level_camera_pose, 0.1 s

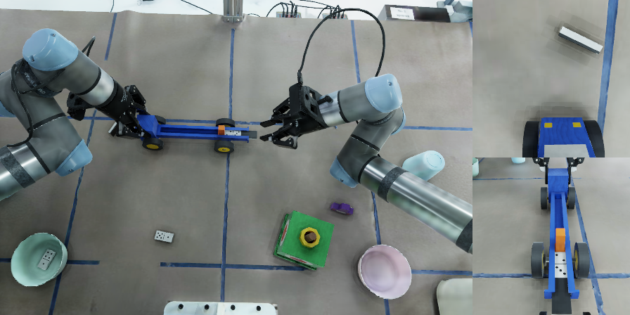R 86 741 349, -74 67 3, 4 0 100, 37. L -228 735 360, 34 94 -3, 3 2 100, 47. Camera 807, 1 94 35, 100 -1 0
R522685337426567503504500600037 L443684340534594497503502600047

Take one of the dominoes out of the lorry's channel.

R519687337426567503504500600036 L443684340534594497503502600006
